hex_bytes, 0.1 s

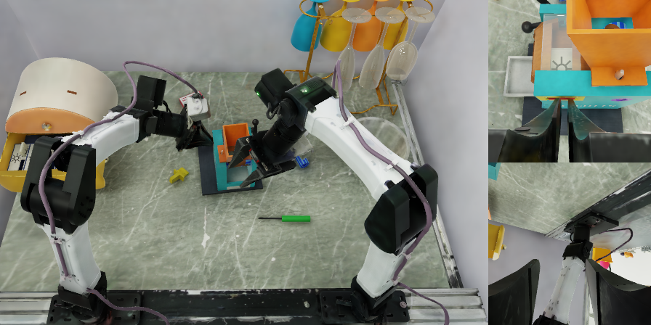R 18 731 417, -42 90 -12, 51 12 -85, 44. L -62 830 570, 90 42 13, 14 0 -99, 5. Camera 960, 3 85 52, 100 -3 0

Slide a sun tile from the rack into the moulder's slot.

8008008008008008007CA7C380F78B81F7D47D9F0C
